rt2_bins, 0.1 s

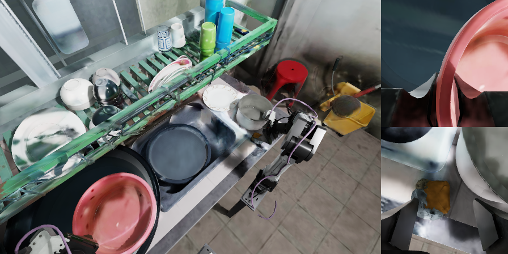R 156 -473 60, 77 17 -62, 25 -97 3, 80. L 322 392 285, 75 -9 -66, 10 -97 24, 19. Camera 72 188 966, 37 -39 -84, -73 -68 0

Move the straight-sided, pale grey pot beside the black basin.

0 123 121 135 129 134 120 20 128 128 128 128 128 128 255
